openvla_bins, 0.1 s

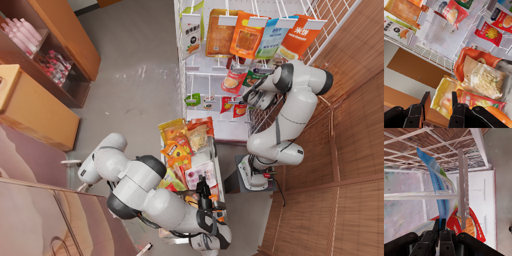R 505 -215 1387, 8 9 99, -14 99 -8, 4. L 57 275 979, -7 -85 52, 48 43 77, 35. Camera 1275, 1 -42 -91

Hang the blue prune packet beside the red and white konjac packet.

128 127 129 130 128 125 0 128 128 128 128 128 128 99
